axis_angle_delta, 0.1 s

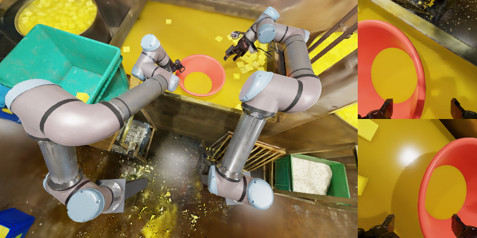R 788 -396 198, -8 39 -92, -27 88 40, 87. L 680 -26 196, 14 -36 -92, -24 89 -39, 87. Camera 111 -4 953, 34 -4 -94, -5 -100 3

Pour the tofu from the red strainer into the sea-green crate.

right position: 0.0 0.1 0.1; rotation: -0.82 -0.56 0.12 0.1; gripper: 8.7
left position: 0.0 0.1 0.2; rotation: -0.83 -0.52 -0.19 0.1; gripper: 8.7
